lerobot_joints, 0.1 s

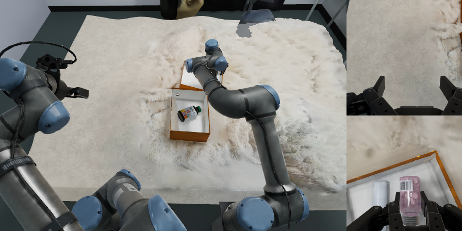R joints -77 -152 -44 -78 80 129, 852 -280 -3, -3 -18 -98, -90 44 -5, 34. L joints -45 -53 -110 -84 69 41, 377 362 436, 50 0 -87, -1 -100 0, 87. Camera -107 -28 1022, 56 2 -83, 1 -100 -2
{"right_j1.pos": -76.5, "right_j2.pos": -152.4, "right_j3.pos": -43.6, "right_j4.pos": -78.2, "right_j5.pos": 80.3, "right_j6.pos": 129.5, "right_grip.pos": 39, "left_j1.pos": -45.3, "left_j2.pos": -53.0, "left_j3.pos": -110.5, "left_j4.pos": -84.0, "left_j5.pos": 69.4, "left_j6.pos": 40.5, "left_grip.pos": 99}

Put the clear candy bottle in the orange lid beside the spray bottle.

{"right_j1.pos": -76.6, "right_j2.pos": -152.7, "right_j3.pos": -43.8, "right_j4.pos": -77.7, "right_j5.pos": 80.4, "right_j6.pos": 129.4, "right_grip.pos": 1, "left_j1.pos": -45.3, "left_j2.pos": -53.0, "left_j3.pos": -110.5, "left_j4.pos": -84.0, "left_j5.pos": 69.4, "left_j6.pos": 40.5, "left_grip.pos": 99}
